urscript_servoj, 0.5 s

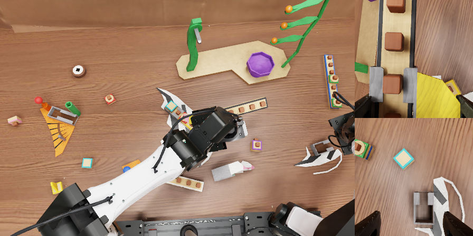R joints -32 79 54 -43 13 42, 238 -461 140, 20 -43 -88, -97 -24 -10, 58. L joints -54 91 63 -22 -14 34, 285 -72 167, 55 -36 -75, -84 -23 -50, 74. Camera 44 46 888, 34 -2 -94, -6 -100 0
servoj([-0.5584, 1.3757, 0.9397, -0.7508, 0.2291, 0.7351]) # right
rq_move(99) # right
servoj([-0.9432, 1.5899, 1.1082, -0.3834, -0.2485, 0.5903]) # left
rq_move(56) # left

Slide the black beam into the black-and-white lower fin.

servoj([-0.4910, 1.4803, 0.7752, -0.5613, 0.3474, 0.7845]) # right
rq_move(98) # right
rq_move(168) # left
